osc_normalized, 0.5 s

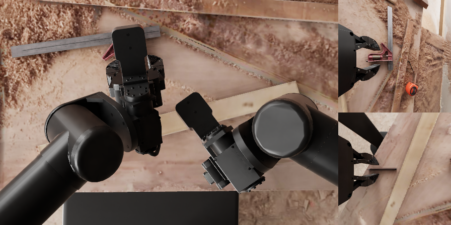R 226 -142 24, -13 -10 -99, 59 -81 0, 33. L 433 39 34, 49 8 -87, 16 -99 0, 54. Camera 297 4 860, 5 -4 -100, 1 -100 4

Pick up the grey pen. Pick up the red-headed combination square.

[-0.005, 0.005, -0.048, 0.006, 0.009, 0.010, 1.00, -0.004, -0.004, -0.043, 0.009, 0.005, -0.004, 0.76]
